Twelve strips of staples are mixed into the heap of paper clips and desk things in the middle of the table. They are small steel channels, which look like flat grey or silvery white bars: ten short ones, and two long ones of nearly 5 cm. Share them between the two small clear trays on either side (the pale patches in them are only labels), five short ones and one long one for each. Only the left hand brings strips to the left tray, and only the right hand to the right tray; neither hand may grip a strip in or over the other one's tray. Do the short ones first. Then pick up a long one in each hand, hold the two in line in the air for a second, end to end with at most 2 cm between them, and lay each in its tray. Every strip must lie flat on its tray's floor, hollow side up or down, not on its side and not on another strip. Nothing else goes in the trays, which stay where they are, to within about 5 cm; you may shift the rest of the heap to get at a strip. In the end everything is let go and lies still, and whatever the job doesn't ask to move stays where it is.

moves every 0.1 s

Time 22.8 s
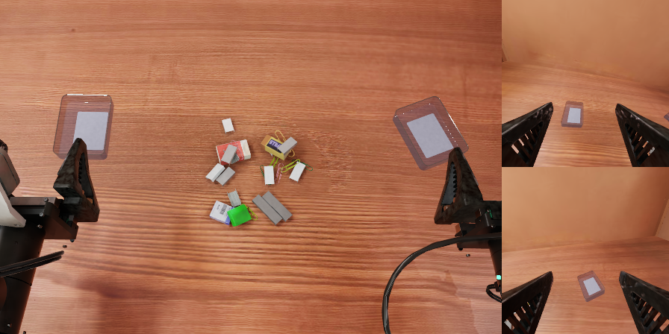C567 R570633310499510600599512500092 L446632312508511599598483494092

R500504504492498499460 L510504502492503501460
R499509508485495498460 L521507503485505502460
R498507511481493497460 L527505504481506503460
R495497512482490496471 L525495505483504504471
R494495514483489495483 L522493507483503504483
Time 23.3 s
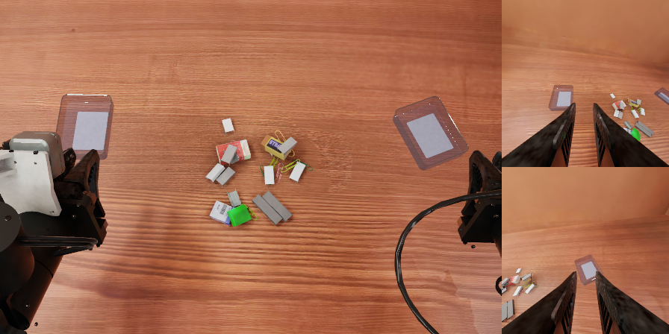C567 R571642313495538592599512500026 L457639312518539590598486487026

R494496515484489495500 L523494508483503504500
R494497515484489494500 L524495509484503504500
R495497516484489494500 L526495509484504504500
R497495517485490493500 L527496510484504504500
R497496518485490493500 L529495511484504504500
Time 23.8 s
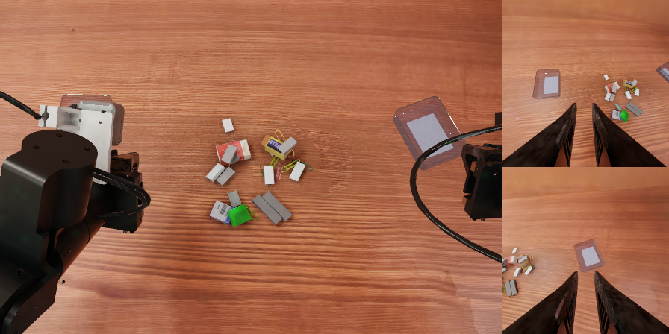C567 R570647317488567574599510507025 L468644313520568571598491482025

R496497519485490492500 L530495511484505504500
R497498520484490492500 L531496511484505504500
R498498521485490491500 L533496511484506504500
R499499522485490491500 L536497512484507503500
R499500521485490490500 L537498511484508503500
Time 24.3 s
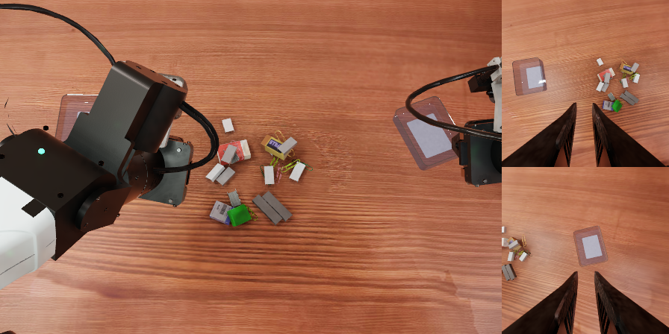C567 R569652321486587547598507516025 L479648315513588545597498476025

R499501522485490490500 L538500510483508503500
R499502522485491490500 L539501510483508504500
R499504522484491490500 L540501510483508504500
R499504521486491490500 L538502510484508504500
R499504520488492491500 L535501509486507503500
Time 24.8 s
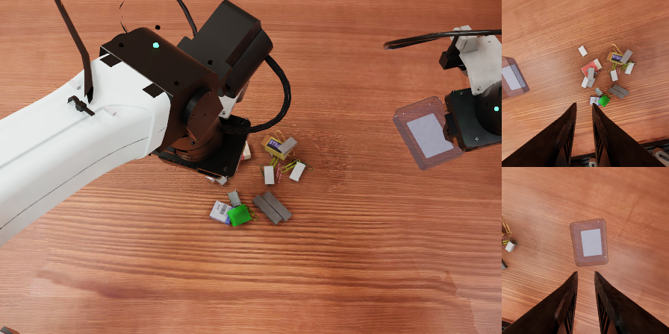C567 R569656326491598518597504526025 L491652317505598517595501467025

R499502518491493492500 L530501508489506502500
R499499515496495494500 L522499506494505499500
R499499513497496495500 L519499506496504499500
R499499511496496496500 L517498504495505500500
R498500511496496496500 L518500505495505501500
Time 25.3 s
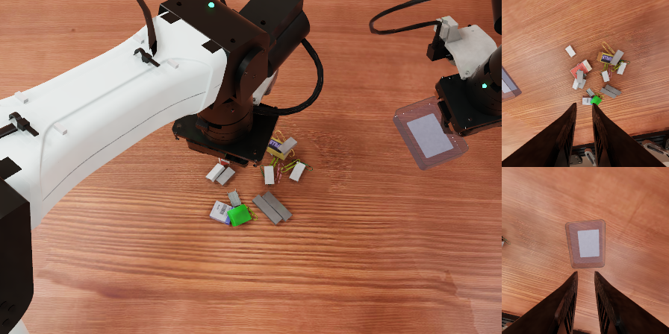C567 R570657329496600507596501529025 L497653318501600506594501465025

R497501511497496496500 L517501504495505501500
R497500510497496496500 L517501504496505501500
R497500511496496497500 L516500504496505500500
R497500510496496497500 L516501503496505500500
R497500510499497498500 L513500503497505499500
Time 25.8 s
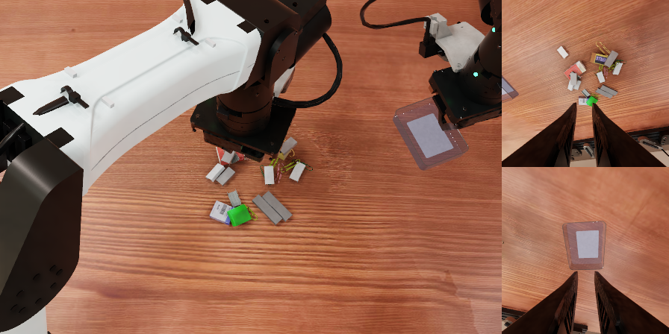C567 R570659331500600499595500532025 L501654319497600499592502462025

R497499508500497498500 L511500502499504499500
R497497507 L508498502500503499500
R496497507 L508498502500503499500
R496498506 L507498502500503499500
R496498506 L507499502500503499500
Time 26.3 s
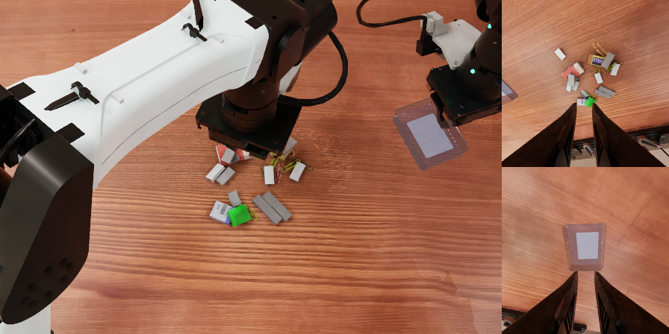C567 R570659332501600498594499533025 L502654320497600498592502461025

R497499504 L505500501
R499499503 L504500500
hold
hold
hold
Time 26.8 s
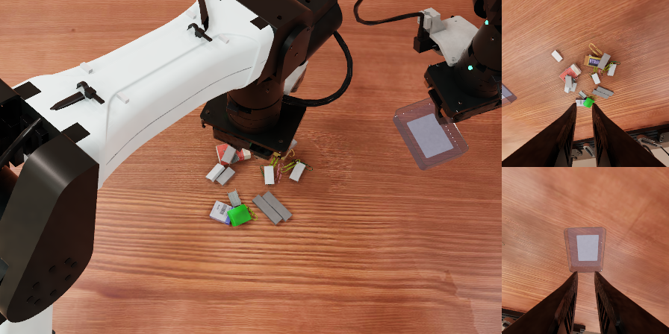C567 R569658333501600499594499535025 L504654320498600498591501459025

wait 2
L494498509503500497500
L488496517506500494500
L482500520507500494500
L474504518506499495500
L478508508503499497500
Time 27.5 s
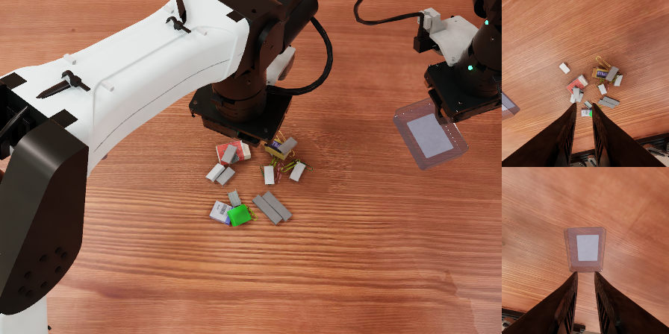C567 R569658333501600499594499535025 L501657326503600503591498459025

L484510500
L488510495
L490508495500500499500
L490505496
L491504498500498500500
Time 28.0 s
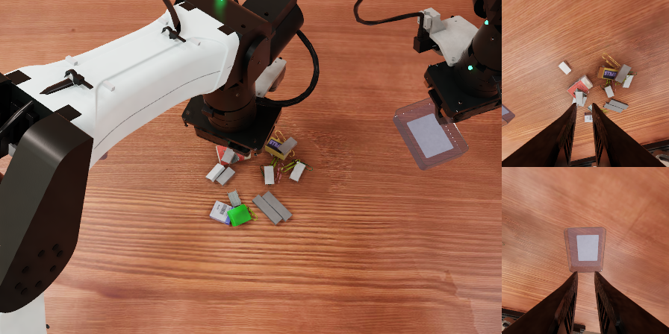C567 R569658333501600499594499535025 L499662325504600502590497457025

L490505498
L490506498
L490508497499498500500
L490508496
L491506498
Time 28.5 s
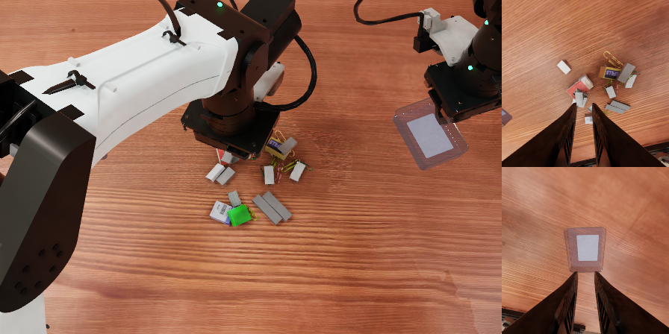C567 R569658333501600499594499535025 L498664325504600501590497457025

L490505498
L491504498
L491504498
L491504499
L491504499
L493501499
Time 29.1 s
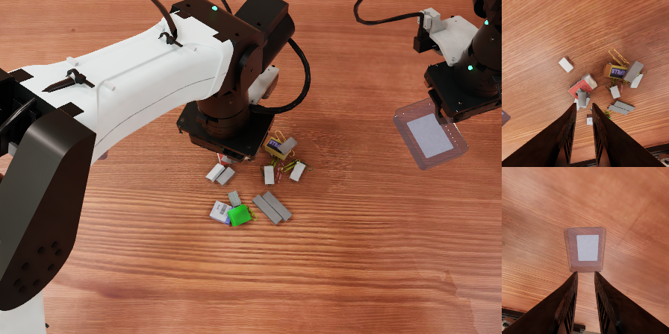C567 R569658333501600499594499535025 L497666324503600500591497458025

L497499499
L499497500
L500496501
L500496501
L500496501
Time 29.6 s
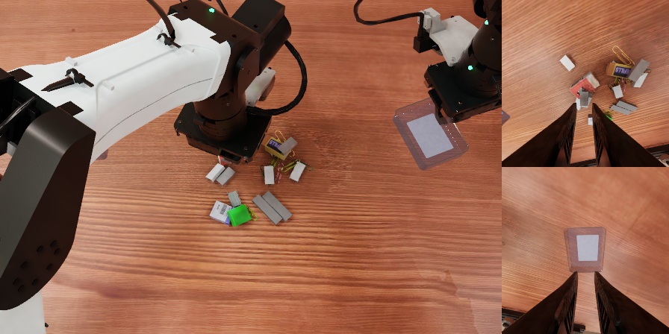C567 R569658333501600499594499535025 L496666324503600500591497458025

L500496501
L500497501
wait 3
L500506501499499501500
L501513501
L501515501498499502500
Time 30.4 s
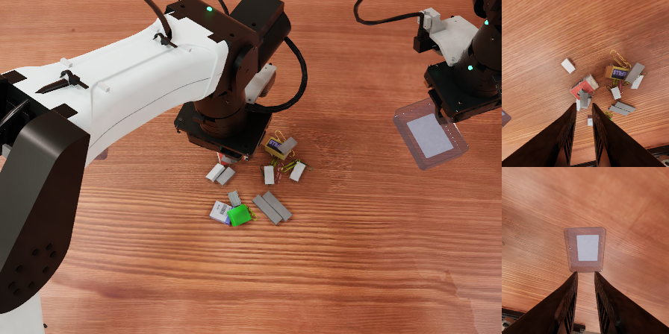C567 R569658333501600499594499535025 L497665325505600502591497458025

L499517499497499503500
L498517497496499503500
L498517497496499503500
L498516497496499503500
L498515497496499503500
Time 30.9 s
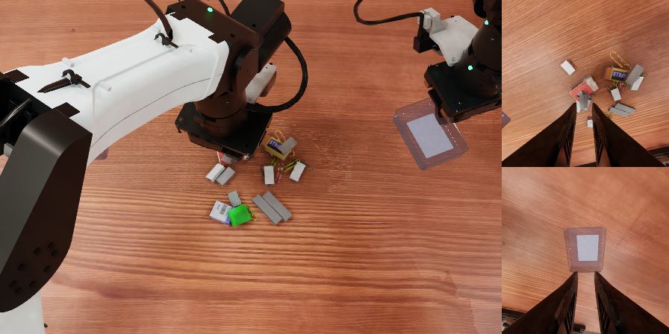C567 R569658333501600499594499535025 L497666325504600502591497458025

L498515497496499503500
L498512498498499503500
L499506499
hold
hold
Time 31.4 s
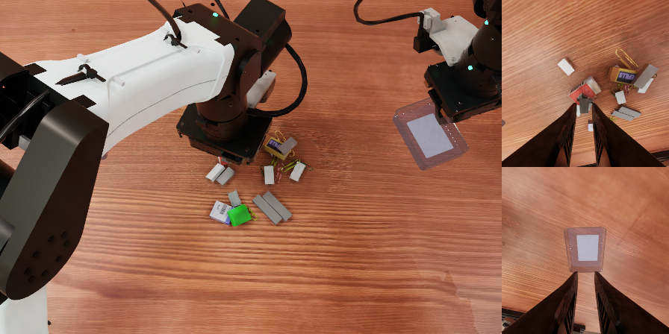C567 R569658333501600499594499535025 L496669325503600500591497459025

hold
hold
hold
L500500500500500500483
L499500501500500500483
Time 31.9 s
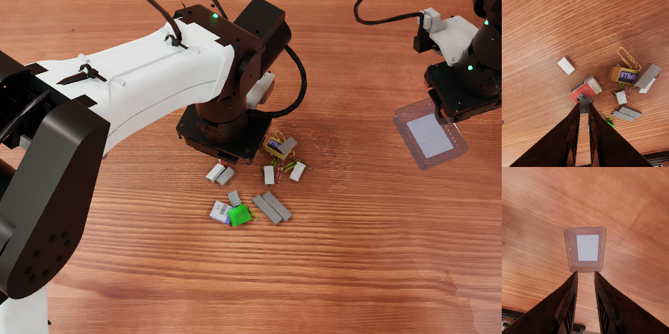C567 R569658333501600499594499535025 L496670324502600499591497460013

L500500501500500500493
hold
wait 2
R488494502503508501500 L500492501502500499504
R477488505505515502500 L501484501503500498500
R468486504506522503500 L501476501505500497500
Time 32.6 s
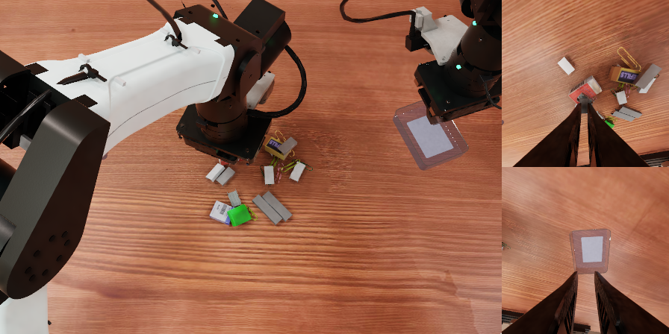C567 R566658333502600499595498532025 L496670324502600499591498460012

R465485504506527503500 L501467502507500496500
R464487501505530504500 L496463507506505497500
R464488501505531504500 L490464512505511499500
R464489499504532505500 L481472515505518499500
R464490500504532505500 L472477518507523499500
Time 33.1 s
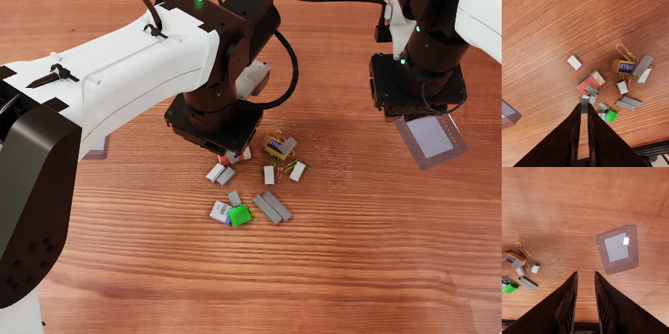C567 R550657332502600500600498500025 L492664326502600500588498452012

R463491500504533506500 L466480513507527500500
R463492500504533506500 L464481508507530501500
R463494499503533506500 L463484506506532501500
R463495499502532505500 L463486506506532501500
R462497499501532505500 L463487506506532501500
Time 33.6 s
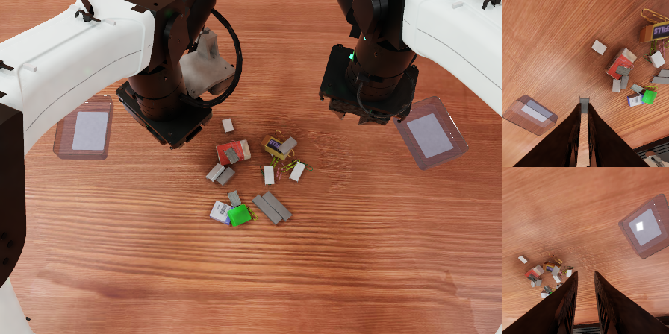C567 R536656331499600504595502470025 L479663329501600501571500430012

R463500498500532505500 L463486506507533501500
R464503497500533505500 L463486506507533501500
R464503497500533505500 L463486505507533501500
R469509496499531503500 L464487505506533502500
R474516495497529502500 L464488504506533502500
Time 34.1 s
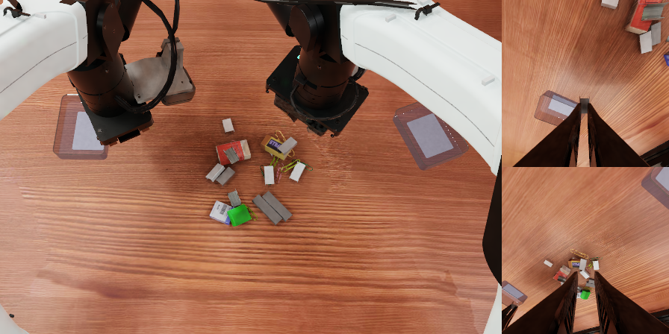C567 R520657329497600504578505438025 L461663331501600504540503408012

R487525494496522500500 L464488505506533502500
R496528495496515499500 L464488504506532501500
R502521495497509499500 L476488504506525501500
R505516492497505499500 L482493500504522500500
R505511493497503499500 L487497498503520499500
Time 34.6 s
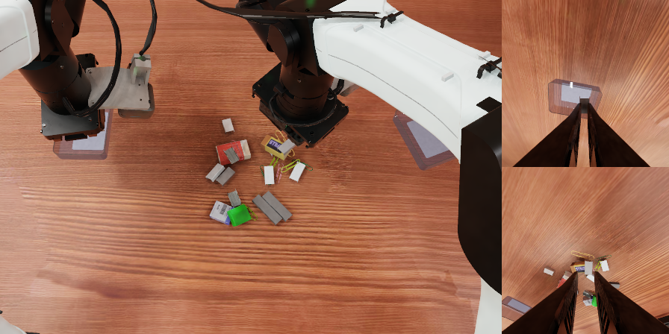C567 R517663329498600502569503428025 L450663332500600505514505401012

R504509494498503499500 L486500497502518499500
R504508494498502499500 L491498498502514499500
R504508494498502499500 L497500498502509498500
R503506495 L500501498501506498500
R502503497 L500503496500503497500
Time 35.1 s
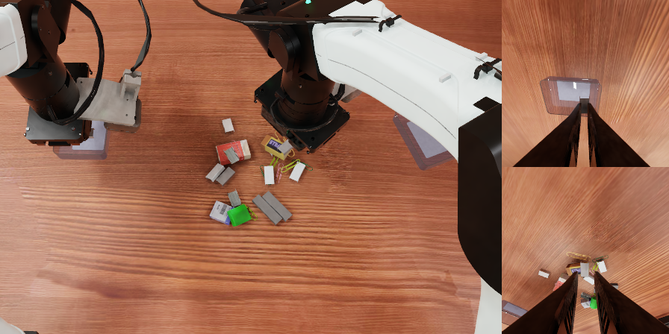C567 R518665327499600501568502426025 L446666331500600505500505400012

R501502499 L501504497500502497500
L501505496500502497500
L501506496499502497500
L501506496499502497500
L501504497499501497500
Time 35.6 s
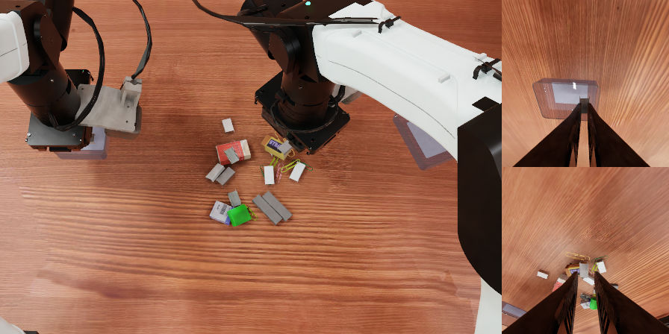C567 R518666327499600501567501426025 L446668330500600504499504400012

L502501498500501497500
L502499499500501497500
L502499499
L502499499
L502499499500501497500
L502499499
hold
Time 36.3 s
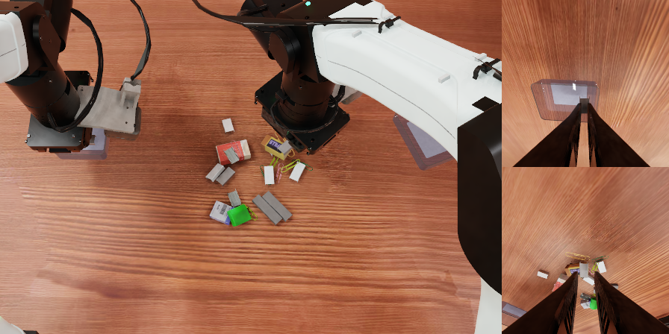C567 R518666327499600501567501426025 L446669330501600504499504400012

hold
hold
hold
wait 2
L499506500499501501500
L499513501498502501500
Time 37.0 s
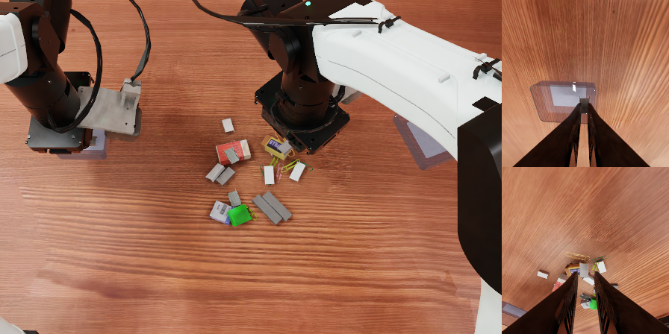C567 R518666327499600501567501426025 L447669330503600503498503400012

R499506501 L499517501497502501500
R498513502499500500500 L499519500497501500500
R499515500 L499513499
R500515498497500499500 L499508500
R501508499 L500505501
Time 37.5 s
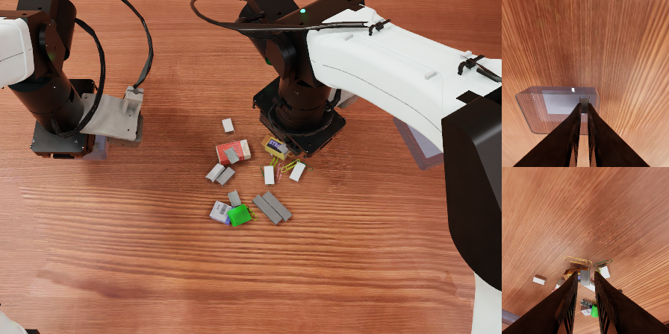C567 R517670327499600500567501426025 L446673329503600501497501400012

R500504500 L500504501
L500504501
L500504501
L500503501
hold
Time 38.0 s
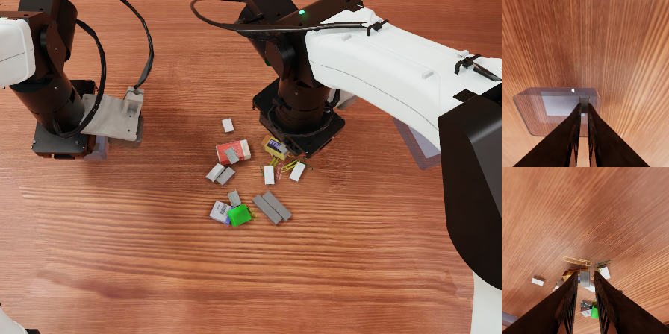C567 R517670327499600499567500426025 L446674329503600501497501400012

hold
hold
hold
hold
R500500501500500500484 L500501500500500501514
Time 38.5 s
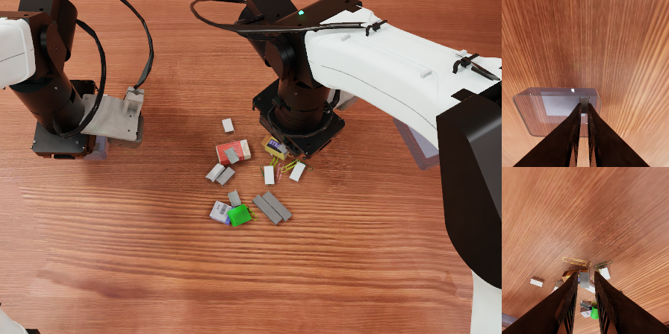C567 R517671327499600499567500426020 L446674330503600501497501400014

R500499501500500500484 L500500501500500501507
R500499501500500500493
hold
hold
hold
R499499501500500500505
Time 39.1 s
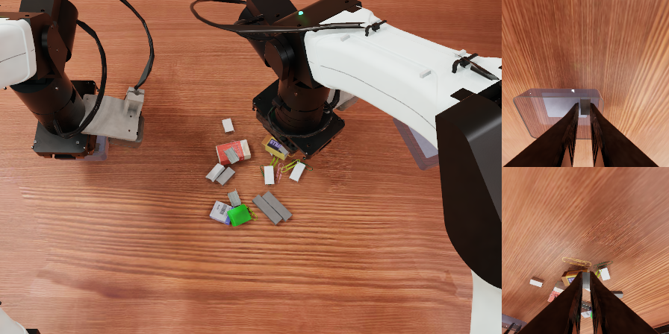C567 R517671327499600499567500426012 L446675330503600501497501400019

R499491501502500501500 L500491501502500500500
R499483502503500502500 L499483502504500500500
R499474502505500503500 L500475503506500501500
R498465503507500505500 L500468504508500501500
R504462509507502505500 L500468506509500501500
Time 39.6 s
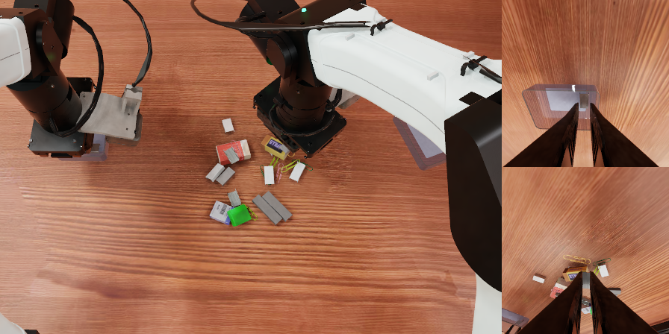C567 R517667327498600500567501426012 L446671329502600503497503400019

R511464513506504504500 L499472506508500500500
R523474512505506502500 L504471511505496500500
R533480510505508502500 L509467518502493500500
R540483505505508502500 L520470523504486499505
R544488499503508501500 L532480521504480498505
